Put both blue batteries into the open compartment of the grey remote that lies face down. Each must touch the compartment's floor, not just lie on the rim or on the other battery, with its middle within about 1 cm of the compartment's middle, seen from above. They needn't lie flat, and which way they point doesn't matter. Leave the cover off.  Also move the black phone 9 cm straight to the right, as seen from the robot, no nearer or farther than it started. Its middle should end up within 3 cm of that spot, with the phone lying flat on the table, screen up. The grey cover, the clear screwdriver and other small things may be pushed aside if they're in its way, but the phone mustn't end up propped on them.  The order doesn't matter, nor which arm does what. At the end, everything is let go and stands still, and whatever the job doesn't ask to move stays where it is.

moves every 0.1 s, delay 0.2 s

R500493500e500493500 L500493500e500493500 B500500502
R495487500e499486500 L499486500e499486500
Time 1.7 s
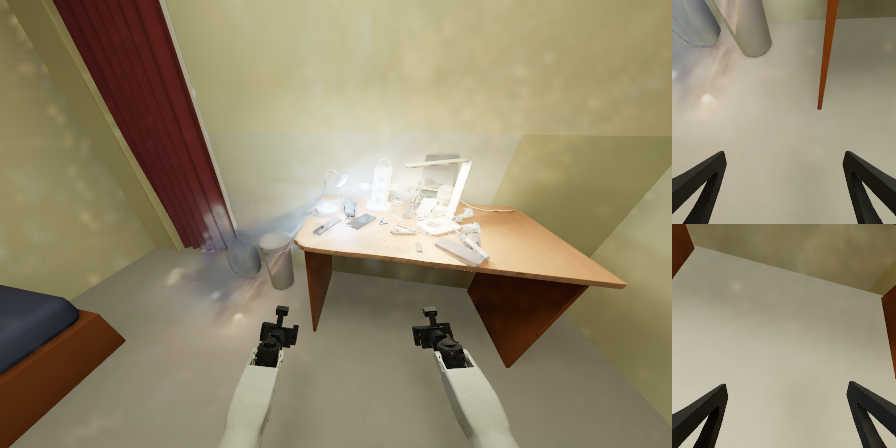C531 R592692358511562578599483499089e582660207 L446692359492562578599516497089e452659208 E500531

R495481500e499480500 L499480500e499480500
R496479500e499478500 L500478500e499478500
R497479500e499478500 L500478500e499477500
R496479500e499478500 L500478500e499477500
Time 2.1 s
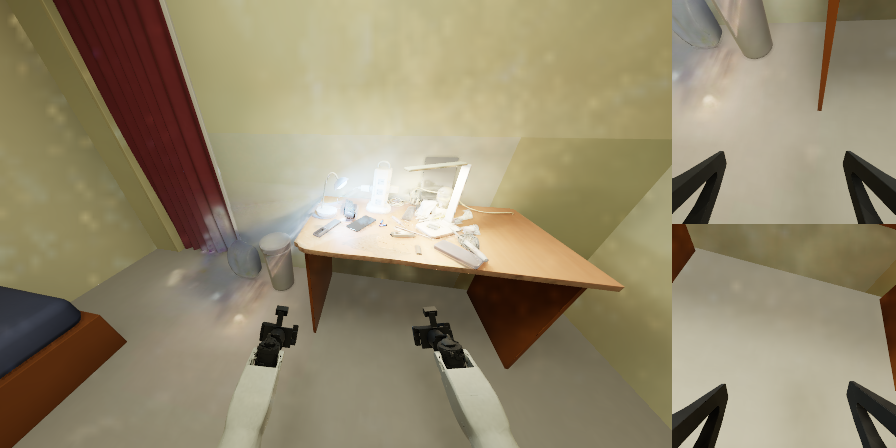C530 R589690362512562578599483499089e578657211 L443690364493562578599516497089e448657213 E500531

R497478500e499477500 L500478500e499477500
R498478500e499477500 L500477500e499477500
R498478500e499478500 L499477500e499477500
R498478500e499478500 L499477500e499478500
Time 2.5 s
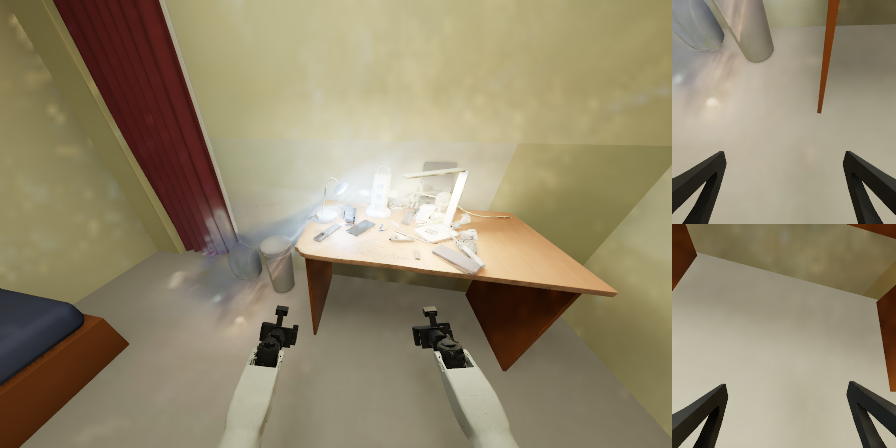C530 R585686362512562578599483498089e573654212 L438686365493562578599516496089e443654213 E500531

R497478500e499478500 L500477500e499478500
R497478500e499478500 L500477500e499477500
R498478500e500477500 L500477500e499477500
R498478500e500477500 L500477500e499477500
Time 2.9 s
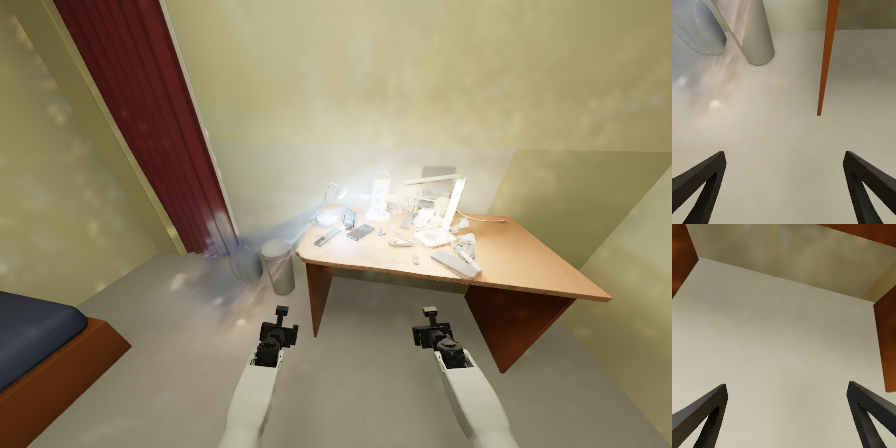C530 R592687363512562578599483498089e581655213 L446687366493562578599516496089e450655215 E500531

R498478500e499478500 L499477500e499477500
R498478500e499478500 L499478500e499478500
R498478500e499478500 L500478500e500478500
R498478500e499477500 L500477500e500477500
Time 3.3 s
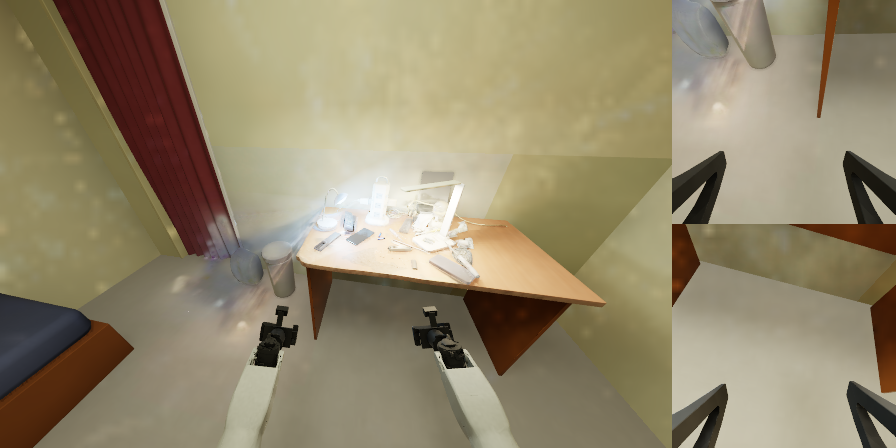C530 R592689361511562578599483500089e583657210 L445689361492562578599516498089e452657210 E500531

R497478500e499477500 L500477500e500477500
R497478500e500477500 L501477500e500477500
R498478500e500478500 L501478500e500478500
R498478500e499478500 L500478500e500478500
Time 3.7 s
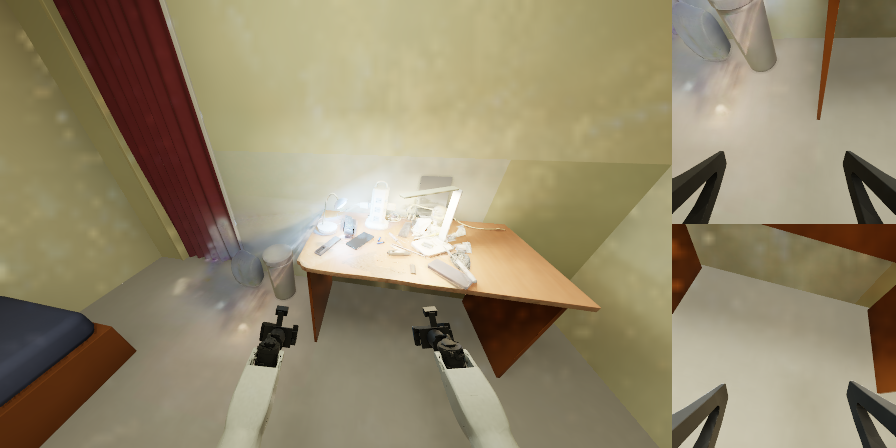C531 R592688359512562578599483498089e580656209 L445688362493562578599516496089e450655211 E500531

R497479500e499478500 L500478500e500478500
R498478500e499477500 L500477500e499477500
R498478500e499477500 L500477500e500477500
R498478500e499477500 L500477500e500477500
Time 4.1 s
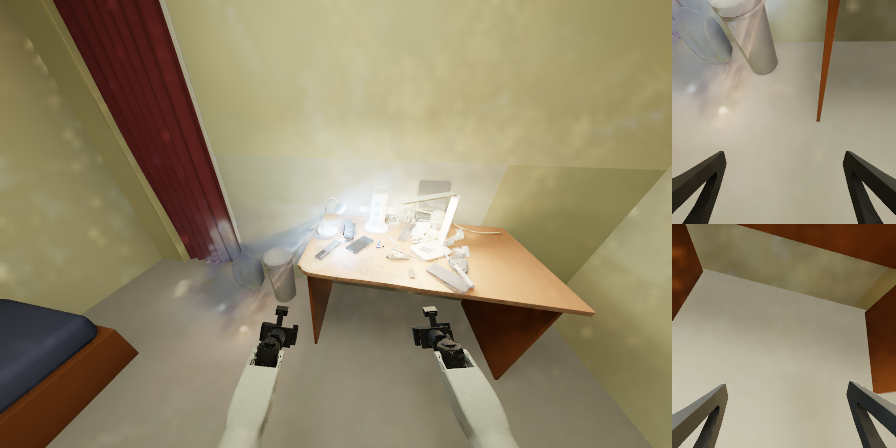C531 R592690357511562578599483499089e581658207 L445690359493562578599516497089e451658208 E500531

R498478500e500478500 L500478500e500478500
R497484500e500484500 L500484500e500484500
R498491500e499491500 L500491500e500491500
R498497500e499496500 L500496500e500496500
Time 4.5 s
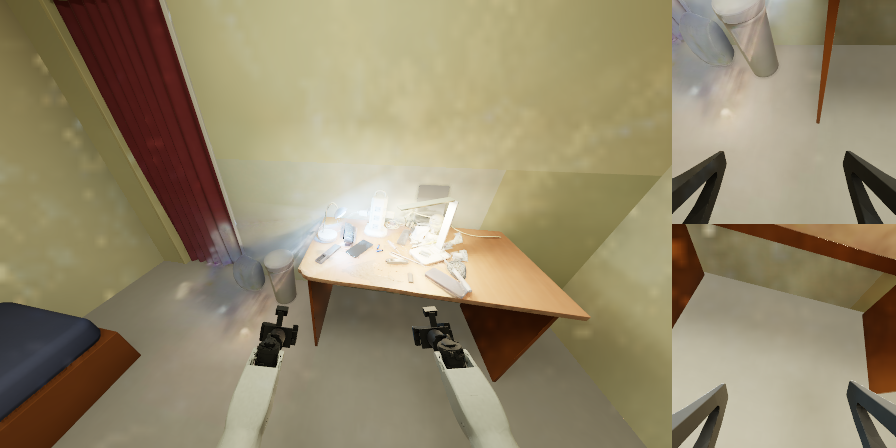C530 R592689364511562578599483500089e583657213 L445689364492562578599516498089e452657212 E500531

R497499500e499497500 Le500497500
R497499500e499497500 Le500497500
R498499500e499497500 Le500497500
R498499500
R498499500
R498499500
R498499500
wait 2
R499499494 L500490500
R500499489 L500482500501499499500
R500499476 L500461501504497496500
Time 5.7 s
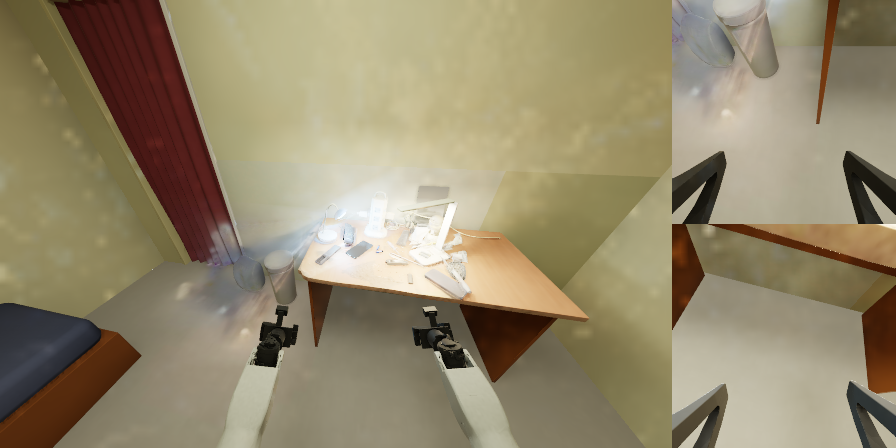C531 R593689363513562577598483497089e579658212 L447689368494562578599516495089e449657216 E500531

R500503466 L499447501505494493500
R500503468 L502434501508492491500
R500504476 L506429501511491490500
R500501488 L506433501510493491500
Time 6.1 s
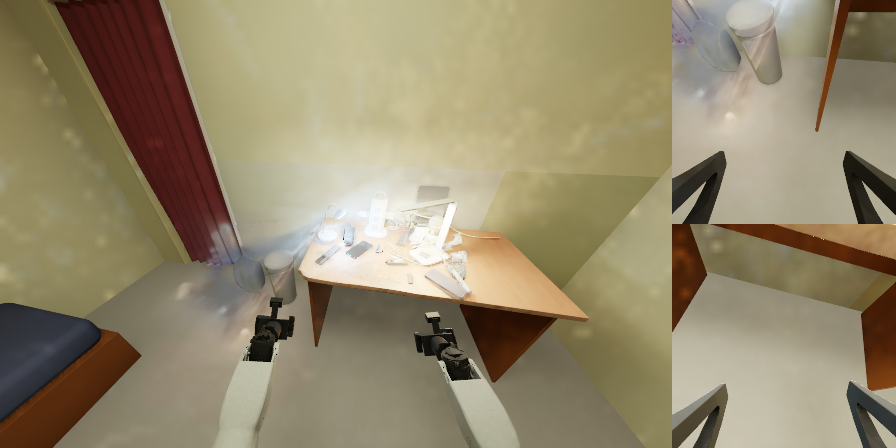C531 R592689355513562578599483497089e579657205 L444674368492559581599511501089e452658216 E500531

R501498497 L505439501507495494500
R501498500 L502454502504498497500
R500498500 L500468502e494498510
L500484501e492499505
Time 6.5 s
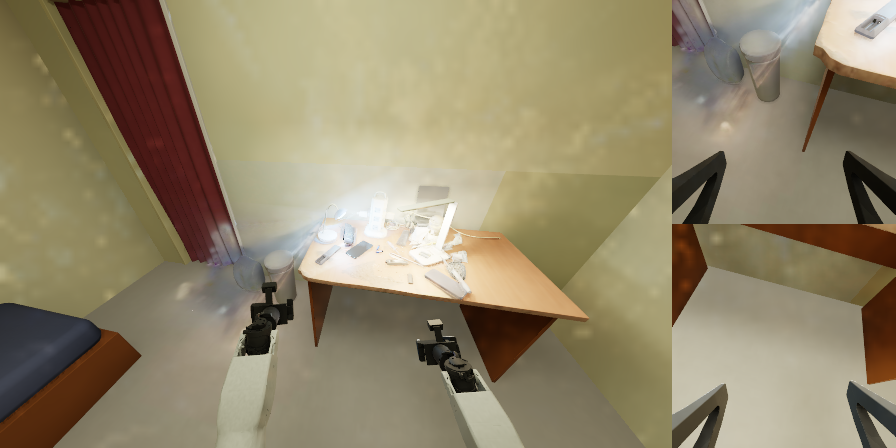C531 R592690350513563577599483498089e579657200 L447650367491551586599501510089e462658218 E500531

R501498500 L498494501
R501498500 L499498501
hold
hold
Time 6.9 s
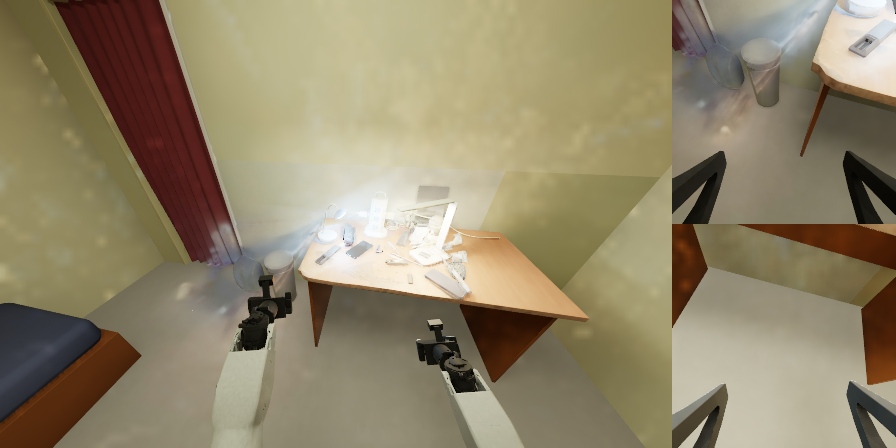C531 R592690350513562577598483498089e579657200 L446644367491550586599499511089e461658221 E500531

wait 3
B505498494
B509496489
B514494485
B517493483
B519492483
B519492483
B519491483
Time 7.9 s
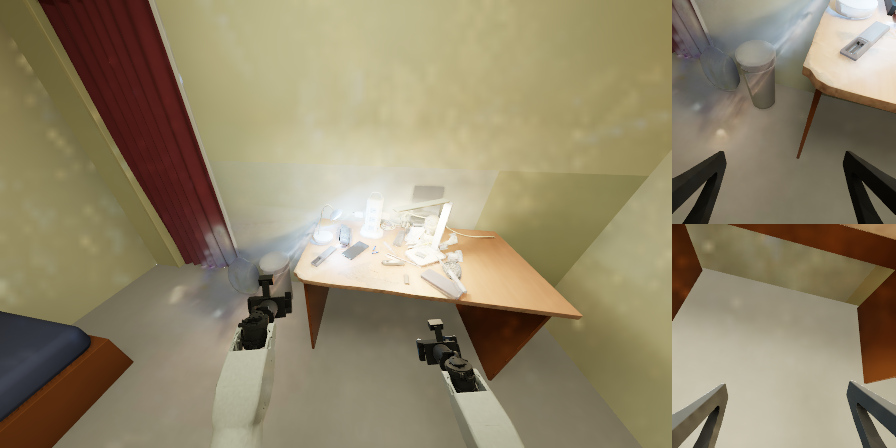C531 R592689350511562578599483500089e582656199 L446643364489550586599499513089e463657218 E500531

B519491483
B519491483
B519491483
B519492483
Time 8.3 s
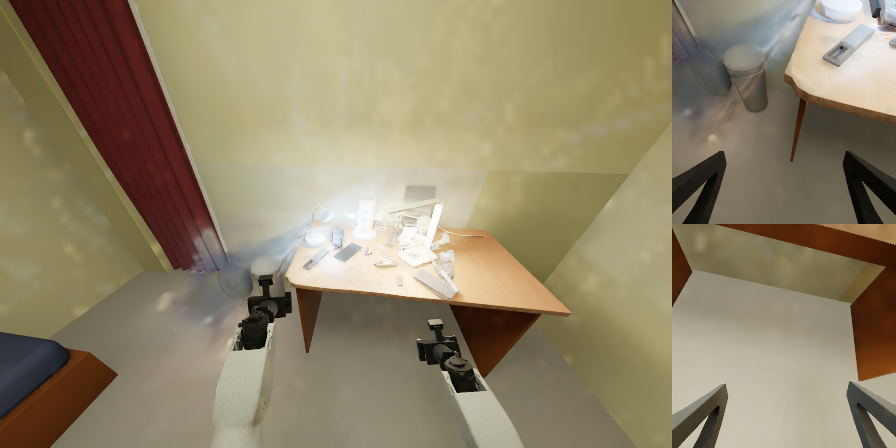C530 R592688351512562577599483499089e581656201 L446643366490550586599499512089e462657220 E500531

B519492483
B519492483
B519492483
B519491483
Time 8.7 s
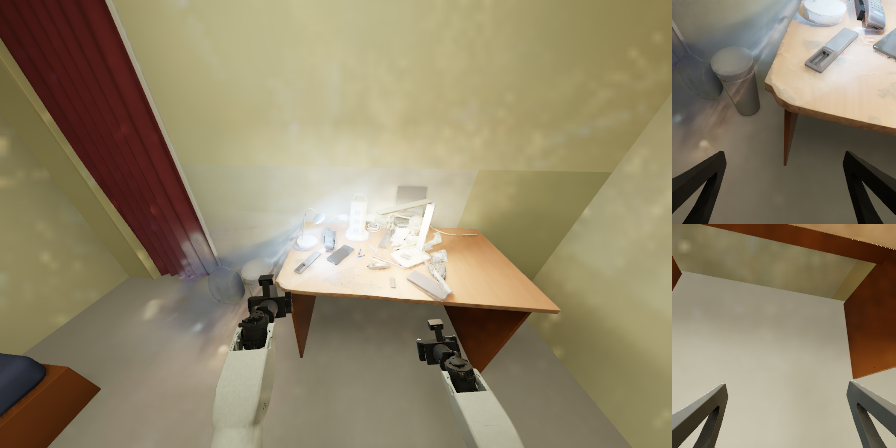C530 R590688350512562577599483498089e578655200 L444642366490550586599499511089e459656219 E500531

B519491483
B519491483
B519492483
B519492483
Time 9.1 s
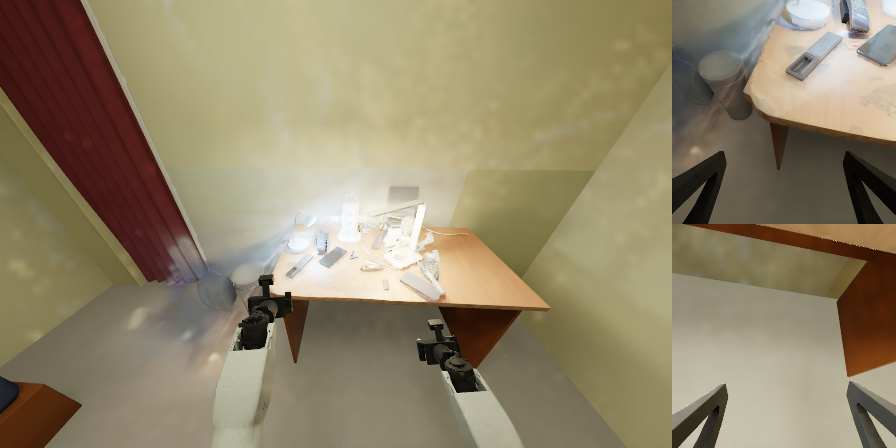C530 R592692349511562577599483499089e581660199 L446647364490550586599499512089e463661217 E500531

B519492483
B519492483
B519491483
B519491483
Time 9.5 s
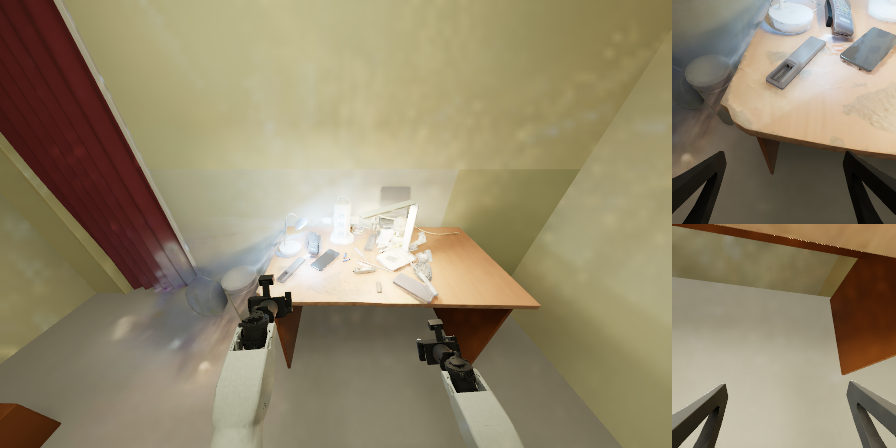C530 R594691352511562577599483499089e583658201 L448646366490550586599499512089e464660220 E500531

B519491483
B519492483
B519492483
B519492483
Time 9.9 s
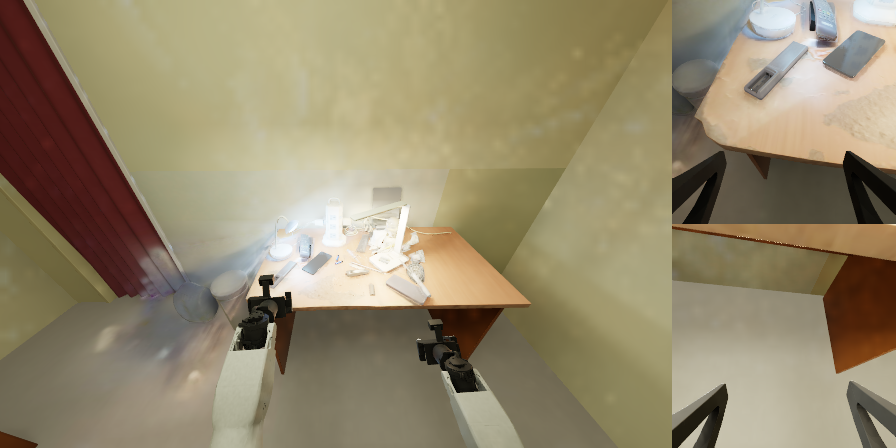C530 R591688352511562577599483499089e581655201 L445642367490550586599499512089e462656220 E500531

B519492483
B519492483
B519492483
B519492483
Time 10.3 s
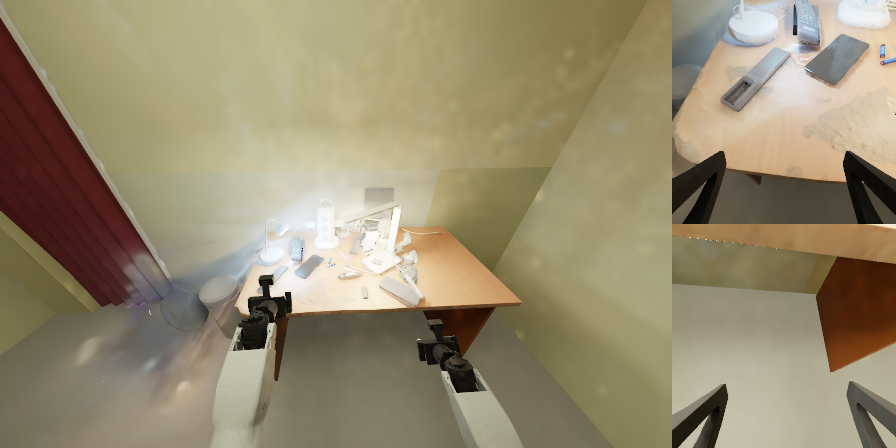C530 R591688351511562577599483499089e580655201 L445643366490550586599499512089e461657220 E500531

B519492483
B519492483
B515494488
B510495494
